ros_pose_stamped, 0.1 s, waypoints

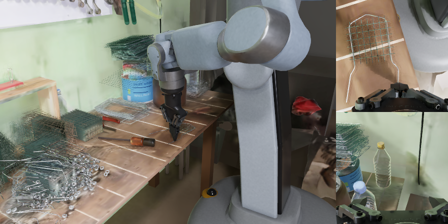R 292 -336 267, 76 21 -61, 26 -97 -1, 103. L 179 215 14, 1 -13 -99, -95 30 -5, 1. Camera -258 987 484, 47 -79 -39, -86 -52 0
right_pose: {position: {x: 0.2924, y: -0.3362, z: 0.2672}, orientation: {x: -0.890, y: -0.116, z: -0.438, w: 0.060}}
right_gripper: {position: 0.1032}
left_pose: {position: {x: 0.1793, y: 0.2155, z: 0.0141}, orientation: {x: 0.590, y: -0.805, z: 0.055, w: 0.034}}
left_gripper: {position: 0.0013}

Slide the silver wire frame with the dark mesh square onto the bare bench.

left_pose: {position: {x: 0.1649, y: 0.2391, z: 0.0145}, orientation: {x: 0.545, y: -0.836, z: 0.053, w: 0.036}}
left_gripper: {position: 0.0000}
